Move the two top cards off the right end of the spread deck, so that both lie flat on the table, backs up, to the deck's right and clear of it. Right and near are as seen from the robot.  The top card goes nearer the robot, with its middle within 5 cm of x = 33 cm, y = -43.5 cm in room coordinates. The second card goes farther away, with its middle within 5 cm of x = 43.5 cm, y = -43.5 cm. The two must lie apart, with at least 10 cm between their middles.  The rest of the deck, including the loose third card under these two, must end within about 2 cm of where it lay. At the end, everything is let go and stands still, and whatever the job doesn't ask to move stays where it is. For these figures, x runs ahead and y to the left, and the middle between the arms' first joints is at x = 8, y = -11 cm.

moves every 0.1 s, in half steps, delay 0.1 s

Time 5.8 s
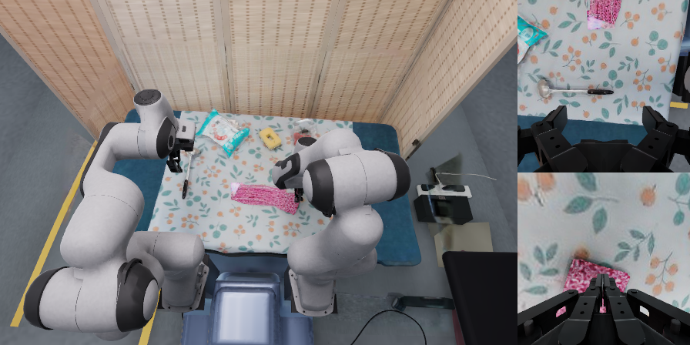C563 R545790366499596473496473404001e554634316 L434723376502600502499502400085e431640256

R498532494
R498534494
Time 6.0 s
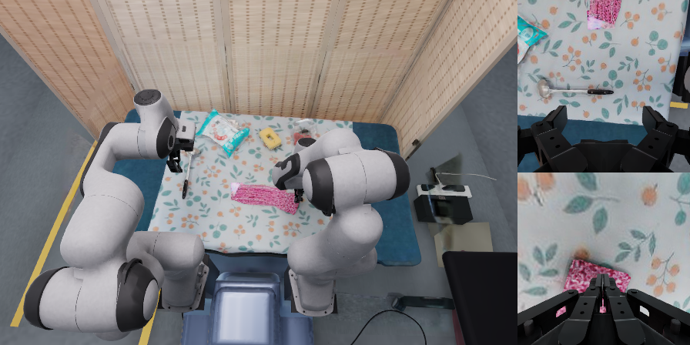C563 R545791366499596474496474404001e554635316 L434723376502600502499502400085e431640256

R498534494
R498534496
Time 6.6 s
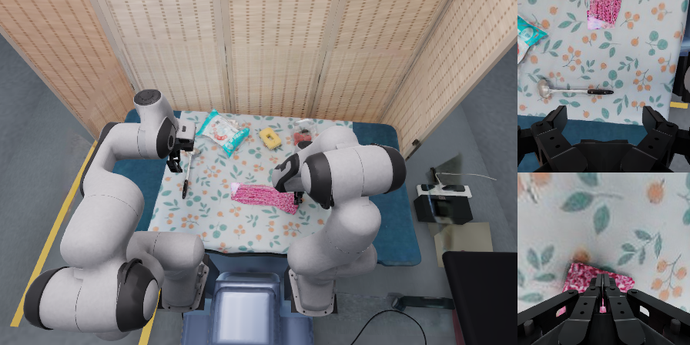C563 R545795365499596474496474404001e554636321 L434723376502600502499502400085e431640256

R498534500
R500500500500500500499
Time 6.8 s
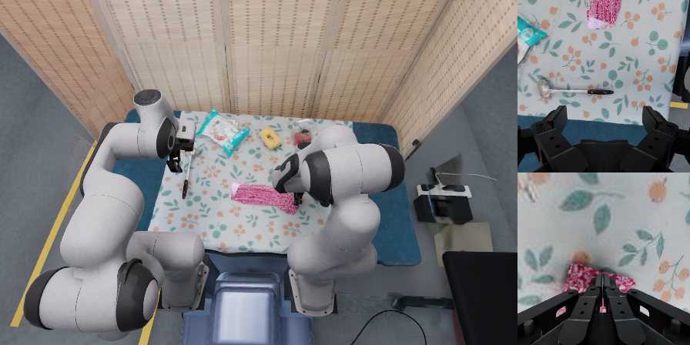C563 R545796365499596474495474404001e554637322 L434723376502600502499502400085e431640256

hold
R500498500
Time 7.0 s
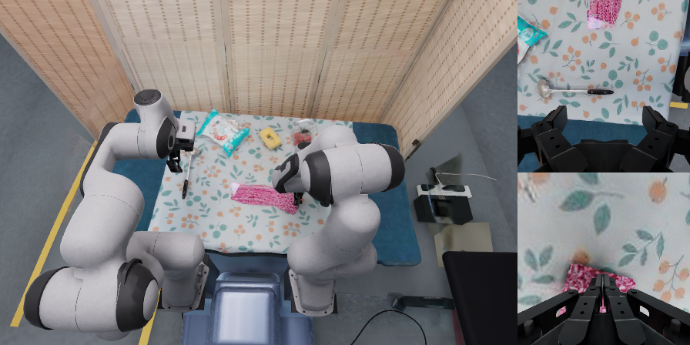C563 R545796365499597474495474404001e554637322 L434723376502600502499502400085e431640256

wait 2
R500504498
R500510496
R506512494
R512516491
R523518487
R535520484
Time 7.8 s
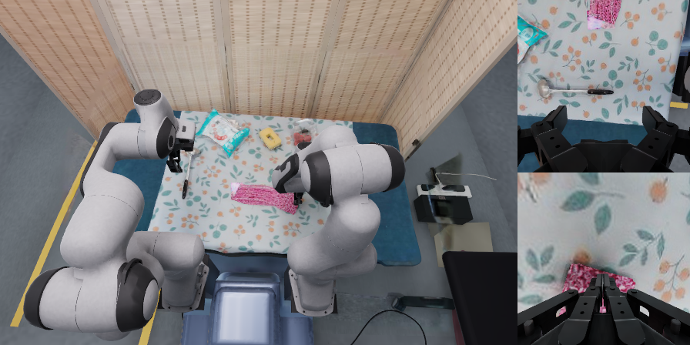C563 R545796365499597474495474403001e554637322 L434723376502600502499502400085e431640256

R551518479
R567518472
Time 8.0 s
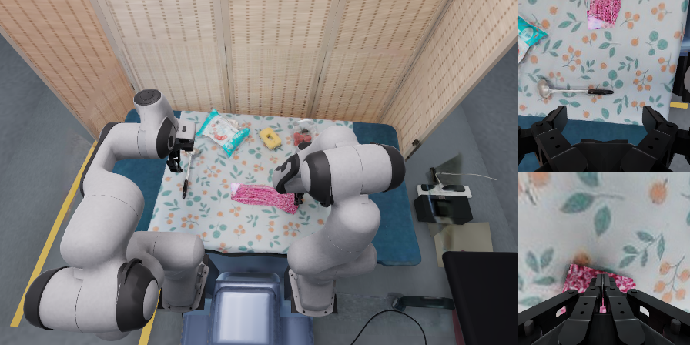C563 R546796365499597475495475403001e554636322 L434723376502600502499502400085e431640256

R578516468
R582520463
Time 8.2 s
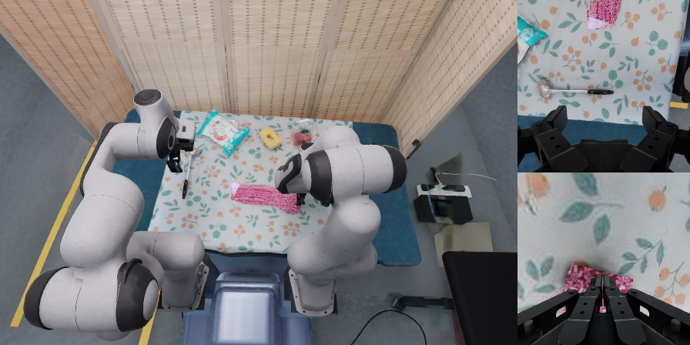C563 R549796365498597475494475403001e555636322 L434723376502600502499502400085e431640256

R582518459
R580516459
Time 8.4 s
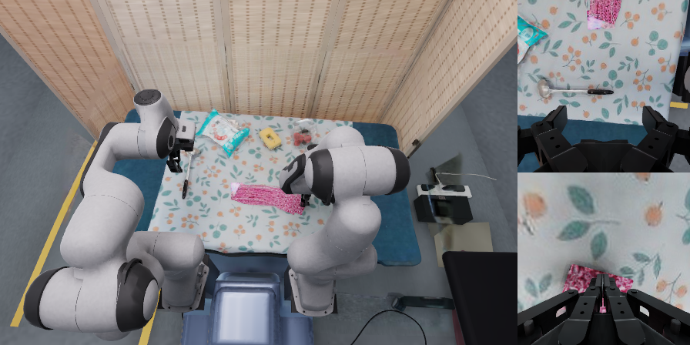C563 R553797364497597475494475403001e556636321 L434723376502600502499502400085e431640256

R579520453498494498499
R579516453496494498499
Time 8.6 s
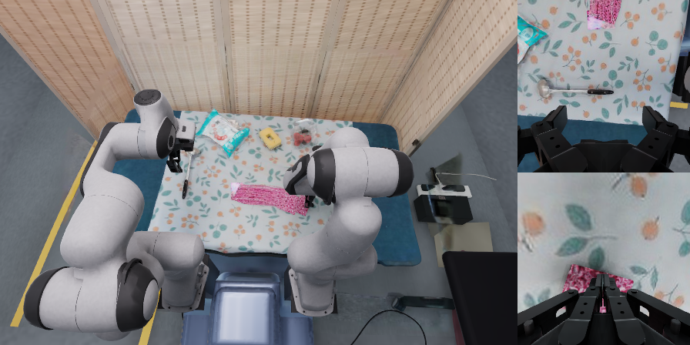C563 R558797362498597475493475403001e557636321 L434723376502600502499502400085e431640256

R577516450496494498499
R575514450496496500499
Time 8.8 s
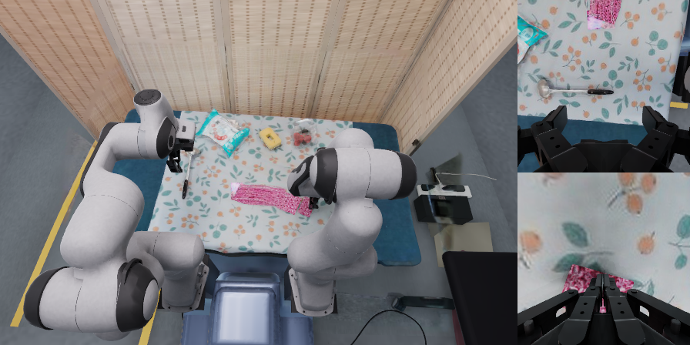C563 R562797361498597475494475403001e559636320 L434723376502600502499502400085e431640256

R575514448
R573512446
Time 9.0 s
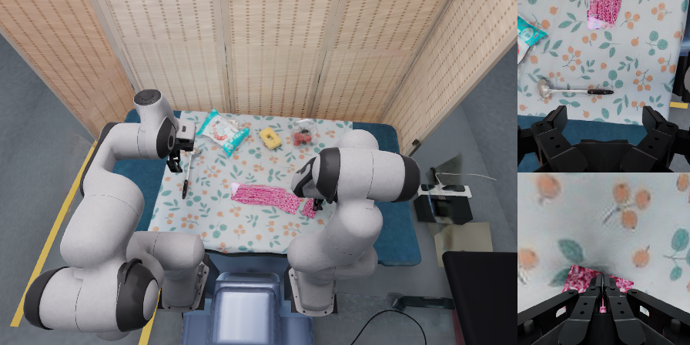C563 R567797359498597475494475403001e560636319 L434723376502600502499502400085e431640256

R573512444496494498499
R571512444496494498499
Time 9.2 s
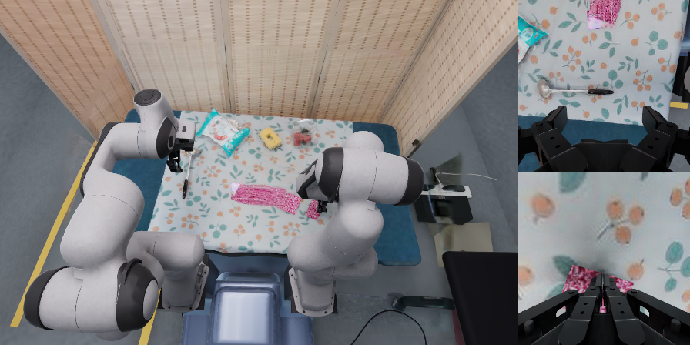C563 R571797357498597475493475403001e562635318 L434723376502600502499502400085e431640256

R565512444496494500499
R559514447
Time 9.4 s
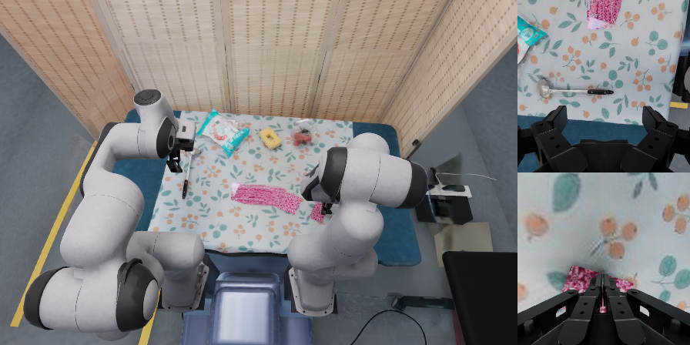C563 R575797354498597475494475403001e563635317 L434723376502600502499502400085e431640256

R549514451
R542512456
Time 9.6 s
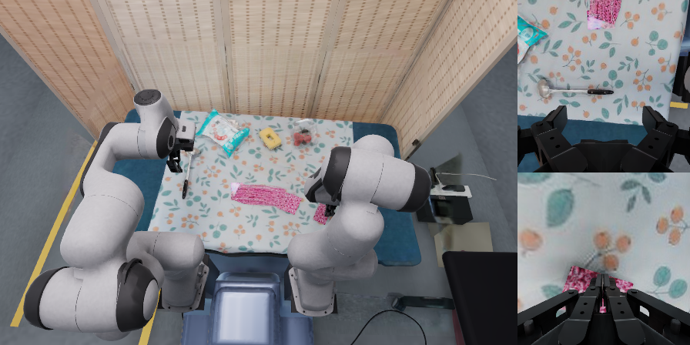C563 R579797352498597475494475403001e564635316 L434723376502600502499502400085e431640256

R530508462
R522504467
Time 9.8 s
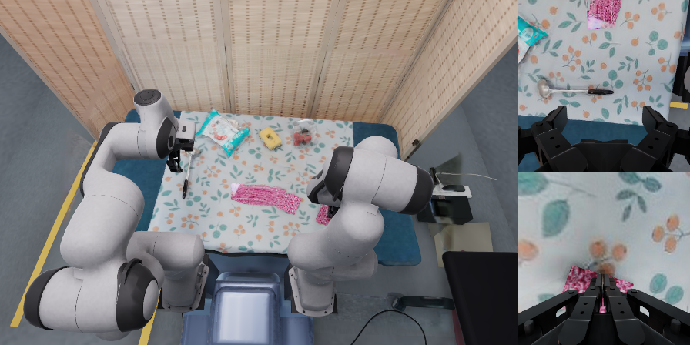C563 R581797351498597475494475403001e565635316 L434723376502600502499502400085e431640256

R516488471
R513472475
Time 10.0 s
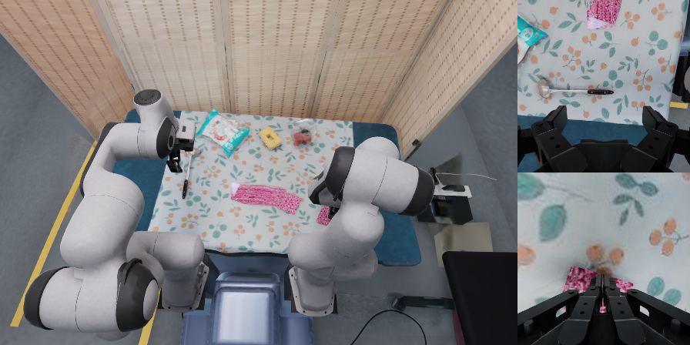C563 R582797350498597475494475403001e565635315 L434723376502600502499502400085e431640256

R497456484
R482446495
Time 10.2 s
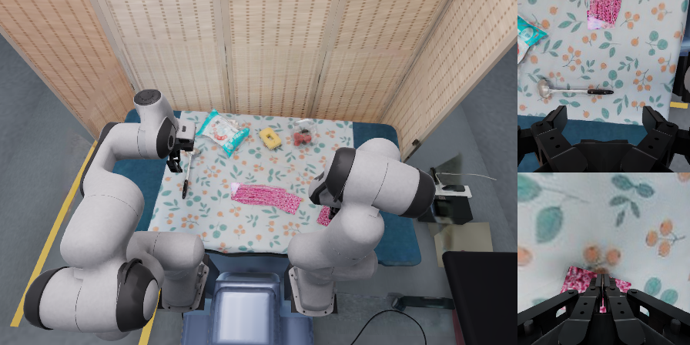C563 R582796349498597474494474404001e565634313 L434723376502600502499502400085e431640256

R456454508
R431468518
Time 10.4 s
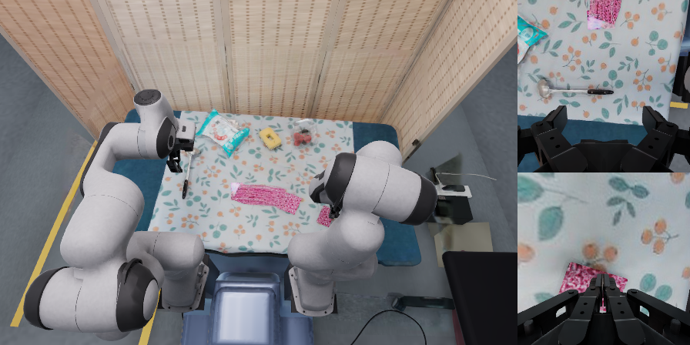C563 R581792350498597474495474404001e564633309 L434723376502600502499502400085e431640256

R421484518
R413496521
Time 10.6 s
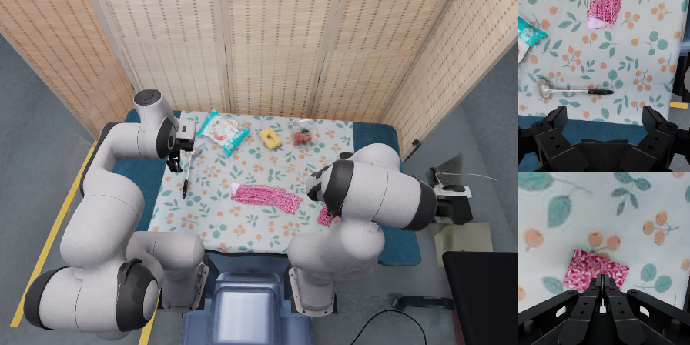C563 R577790352498597475496475403001e562632306 L434723376502600502499502400085e431640256

R413502521
R421506520
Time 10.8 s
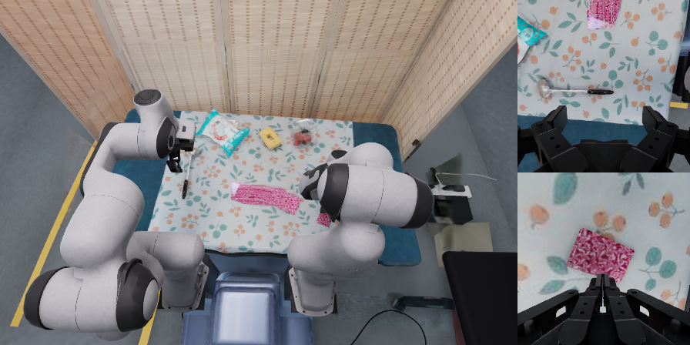C563 R570789354498597476497476403001e560632306 L434723376502600502499502400085e431640256

R421508528
R422510532494502498499
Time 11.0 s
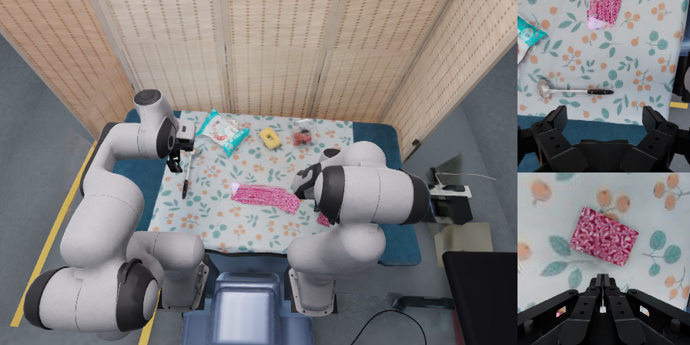C563 R564789356498597476497476403001e559632306 L434723376502600502499502400085e431640256

R426512532494502498499
R432514530492502498499
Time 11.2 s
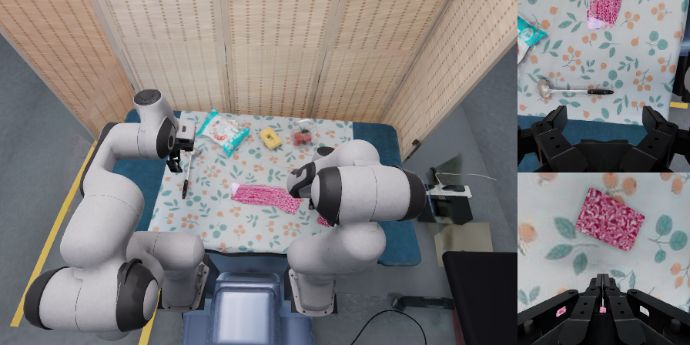C563 R558789358498597477497477403001e557632307 L434723376502600502499502400085e431640256

R441516523492502498499
R451518519492502498499
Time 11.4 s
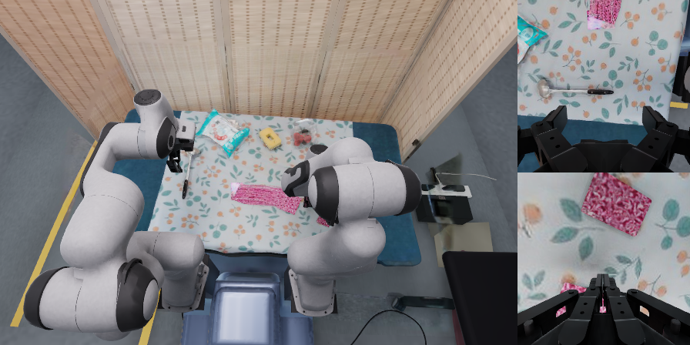C563 R553789361499597477497477403001e556633309 L434723376502600502499502400085e431640256

R461520516492502498499
R472520510492502500499
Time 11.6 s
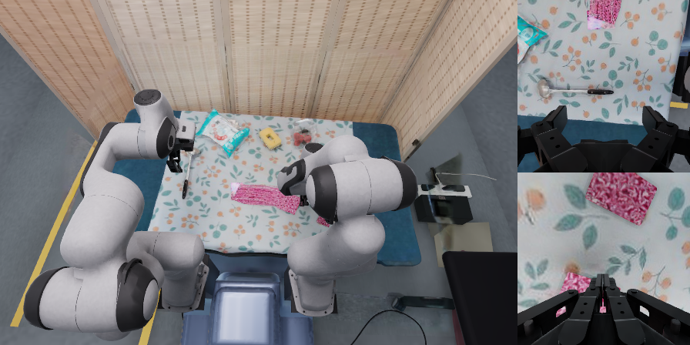C563 R550790362499597477497477403001e555633311 L434723376502600502499502400085e431640256

R476518507492502500499
R480518507494502500499
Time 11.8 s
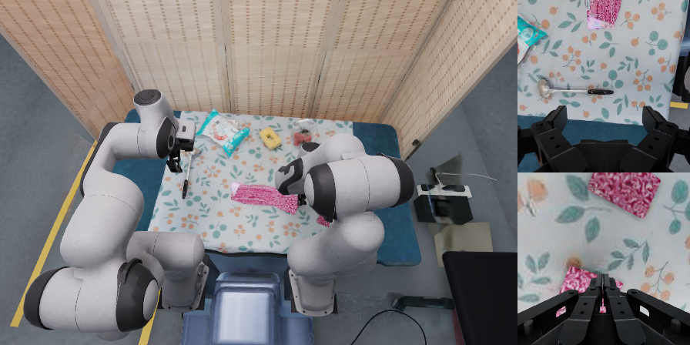C563 R548790363499597476497476403001e554633312 L434723376502600502499502400085e431640256

R478518507494502498499
R476516507
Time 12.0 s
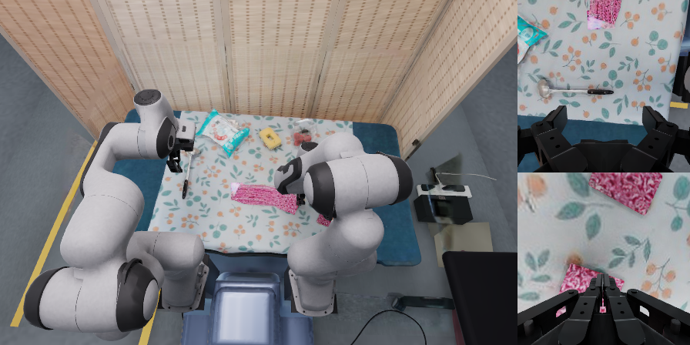C563 R547791363498597476497476403001e554634313 L434723376502600502499502400085e431640256

R478518507
R480518505
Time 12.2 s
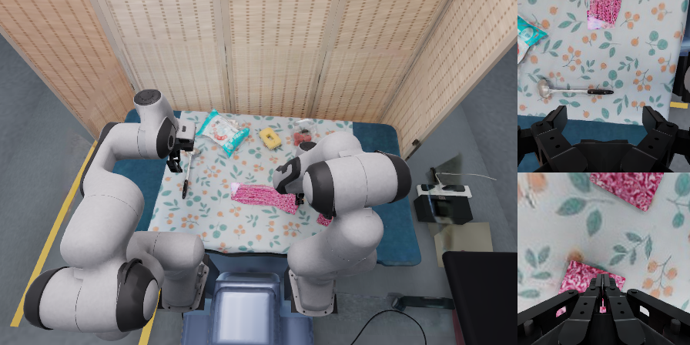C563 R545791364499597476496476403001e554634314 L434723376502600502499502400085e431640256

R482518505
R486518505
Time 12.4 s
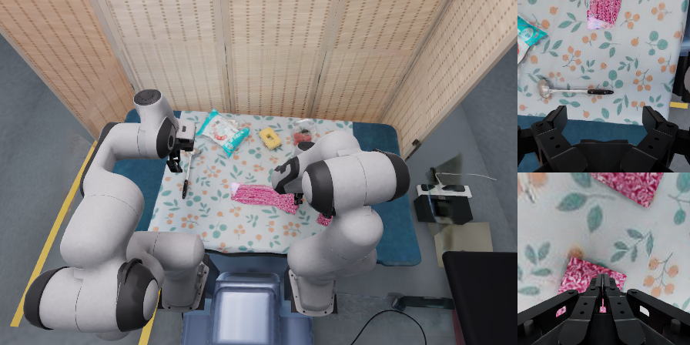C563 R544792364499597475496475403001e553634315 L434723376502600502499502400085e431640256

R490518505
R492520502
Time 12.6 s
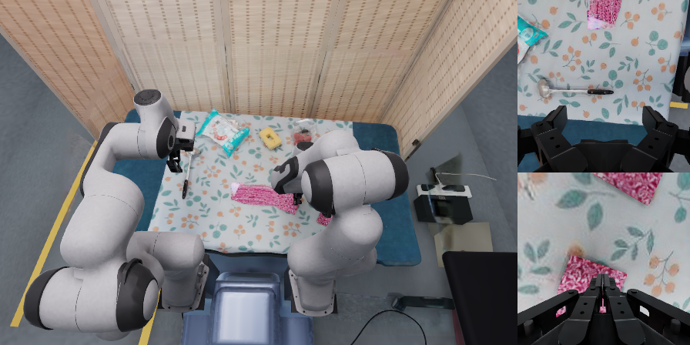C563 R544792364499597475496475403001e553634316 L434723376502600502499502400085e431640256

R494522502
R500500500500500500499
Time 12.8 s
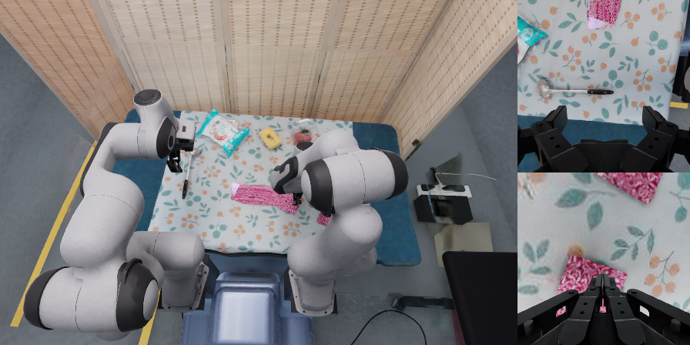C563 R543792364499597475496475403001e553635316 L434723376502600502499502400085e431640256

R500500500
hold
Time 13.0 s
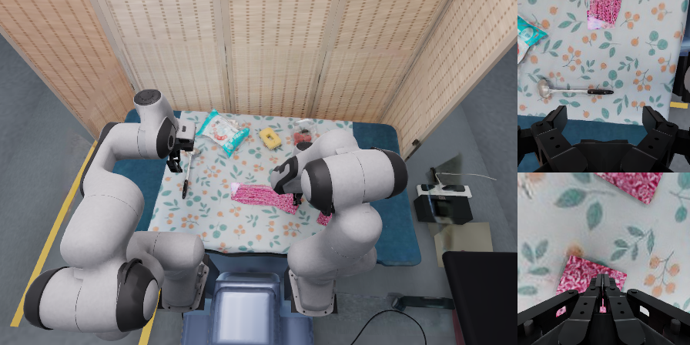C563 R543792364499597475496475403001e553635316 L434723376502600502499502400085e431640256

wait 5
R496504506
R493510512
R493518512
R493524510
R494532506
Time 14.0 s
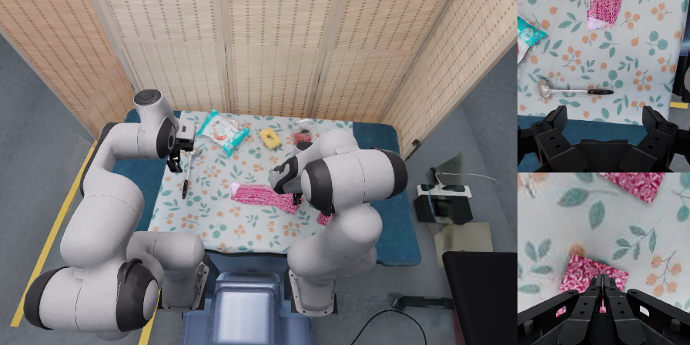C563 R543792364499597476497476403001e553635317 L434723376502600502499502400085e431640256

R494536504
R496540502
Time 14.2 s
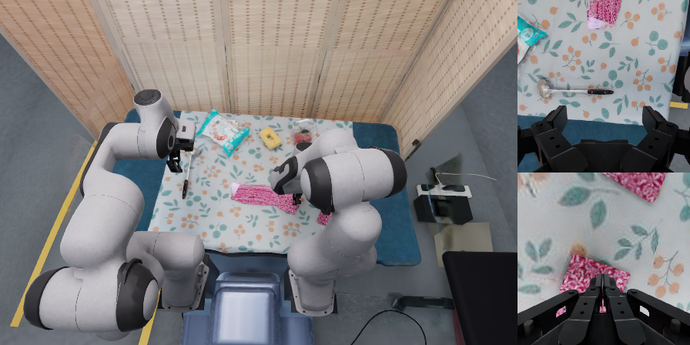C563 R543793364499597476497476403001e553635318 L434723376502600502499502400085e431640256

R494540502
R494536502
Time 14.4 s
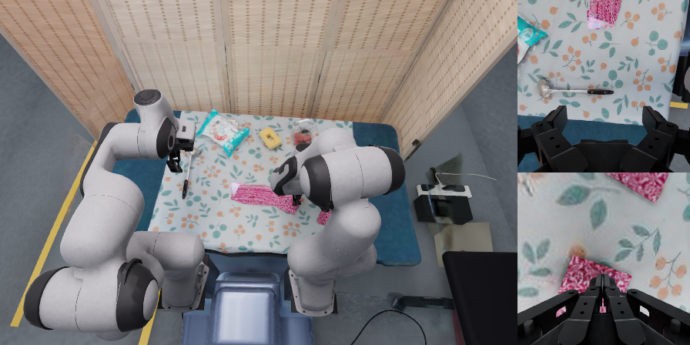C563 R543795364499597476497476403001e553636320 L434723376502600502499502400085e431640256

R494532504
R500526504
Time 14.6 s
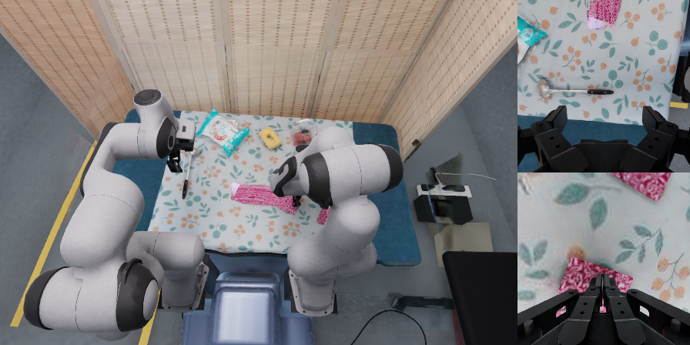C563 R543797364499597476496476403001e552636321 L434723376502600502499502400085e431640256

R506522504
R518522505
R530522506
R549526511
R565528514
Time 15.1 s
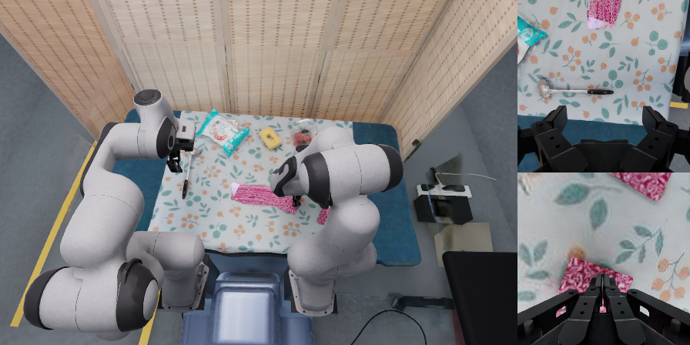C563 R544797364499597476496476403001e553636321 L434723376502600502499502400085e431640256

R575530522
R578532526
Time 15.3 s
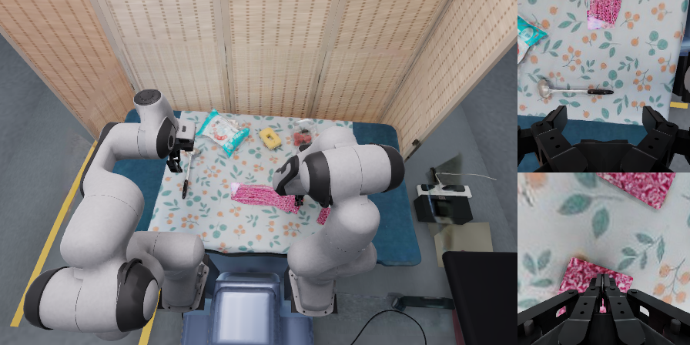C563 R547797365498597476495476403001e554636322 L434723376502600502499502400085e431640256

R576532532
R576526534496496498499
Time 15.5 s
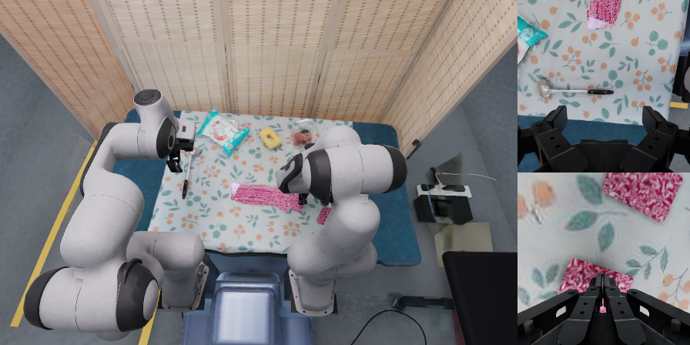C563 R551797367498597477495477403001e555637322 L434723376502600502499502400085e431640256

R576526538494496498499
R576526538494494498499
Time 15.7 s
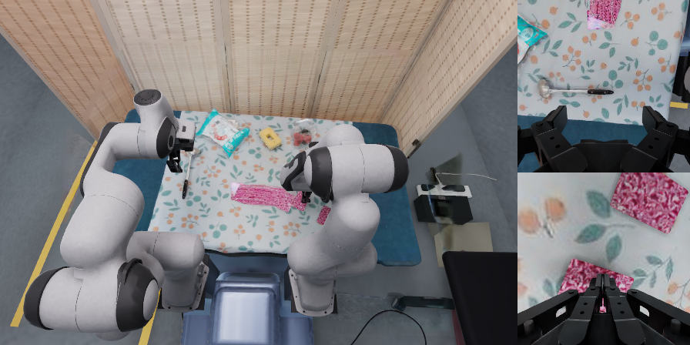C563 R555797369497597477494477403001e556637323 L434723376502600502499502400085e431640256

R574526538494494498499
R574526538494494498499
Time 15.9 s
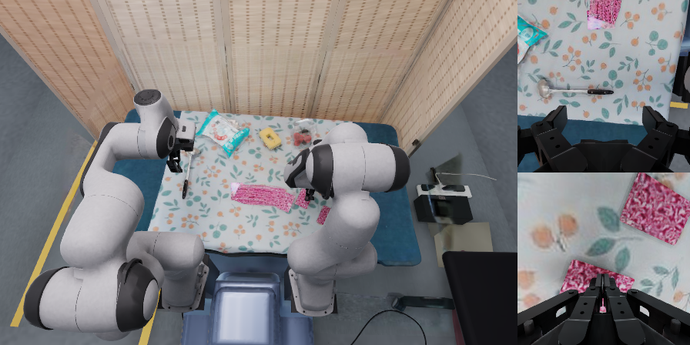C563 R559797372497597478494478403001e557638325 L434723376502600502499502400085e431640256

R574526536492494496499
R576526534492494496499
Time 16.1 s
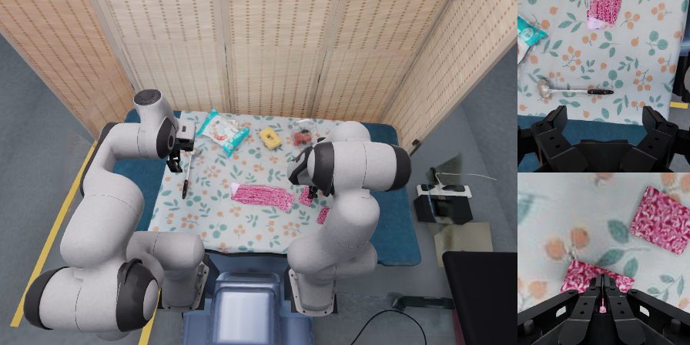C563 R562797374497598478494478403001e558638326 L434723376502600502499502400085e431640256

R576526530492494496499
R572526526492494498499
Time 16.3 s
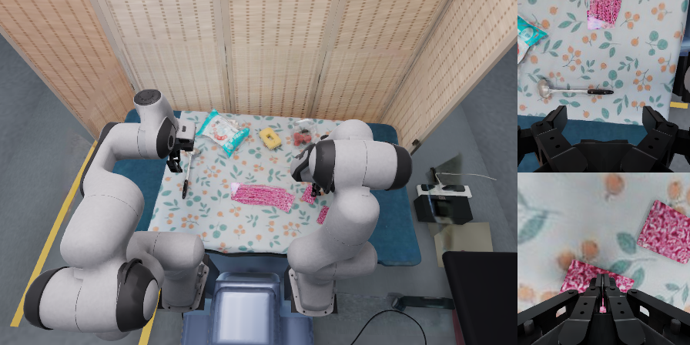C563 R566797377498597478494478403001e559639327 L434723376502600502499502400085e431640256

R565526518492494498499
R559528513492494498499
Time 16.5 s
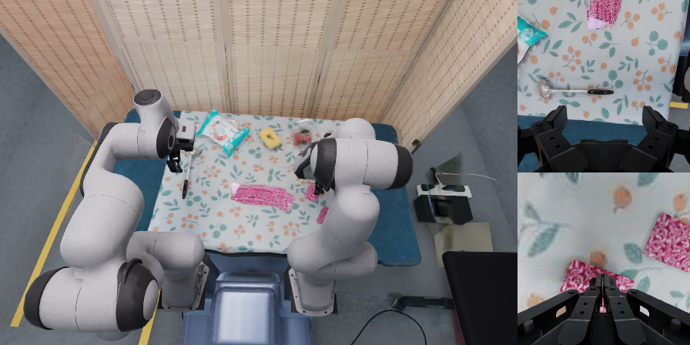C563 R569797379497597478494478403001e560640329 L434723376502600502499502400085e431640256

R554528507492494498499
R552530503492494496499
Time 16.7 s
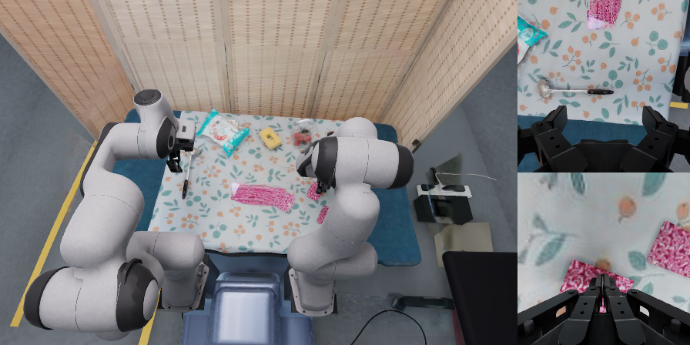C563 R572797380497597478494478403001e561640329 L434723376502600502499502400085e431640256

R550528501494494496499
R546530499494494496499
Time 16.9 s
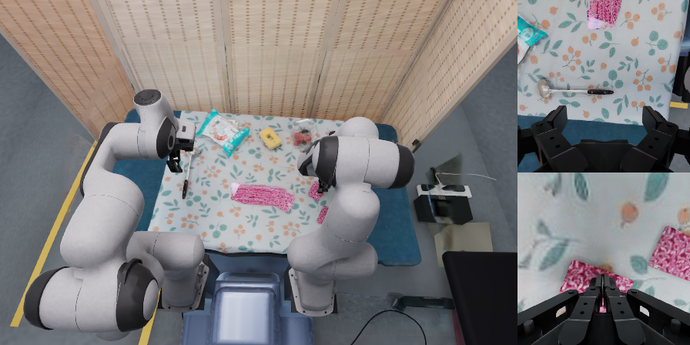C563 R573797380497597478494478403001e561640330 L434723376502600502499502400085e431640256

R548528497492494496499
R550528497492494498499
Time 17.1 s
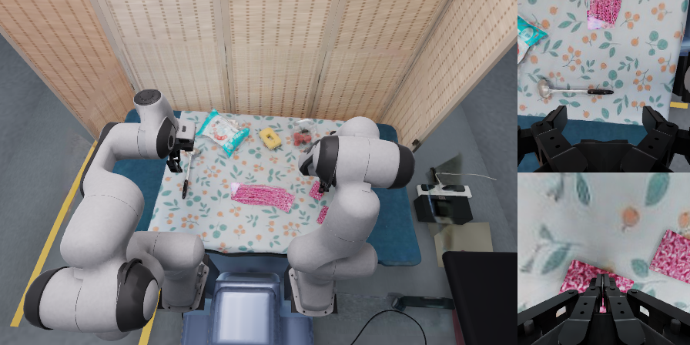C563 R574797381497597478494478403001e562640330 L434723376502600502499502400085e431640256

R548528497492494498499
R544528496492494498499
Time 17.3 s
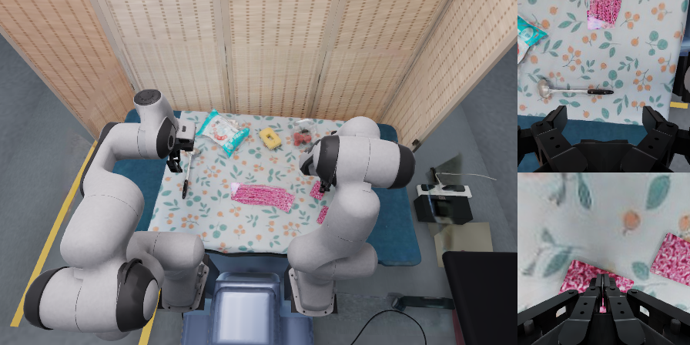C563 R575797381497597478495478403001e562641330 L434723376502600502499502400085e431640256

R538526494492496496499
R534528492492496496499
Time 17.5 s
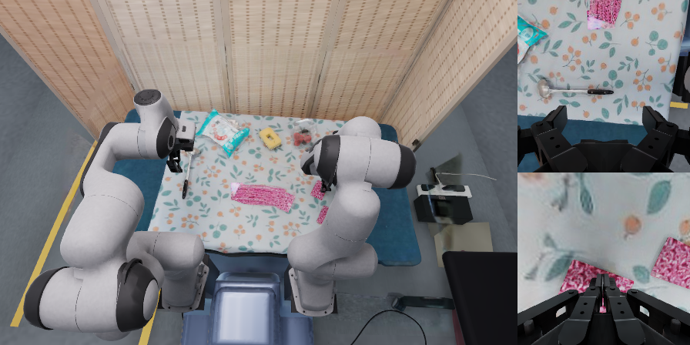C563 R576797381497597478495478403001e563641330 L434723376502600502499502400085e431640256

R532528492492496496499
R500500500500500500499
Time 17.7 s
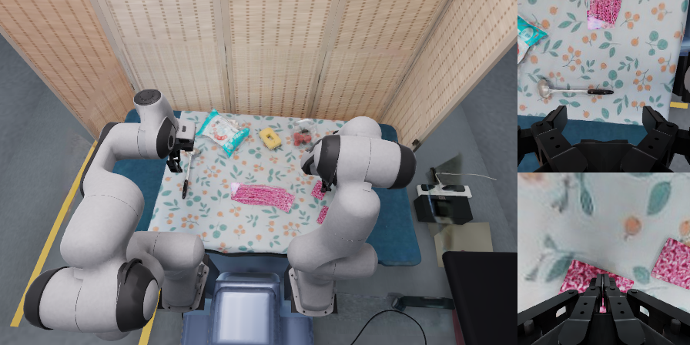C563 R576797381497598478495478403001e563641330 L434723376502600502499502400085e431640256

hold
hold
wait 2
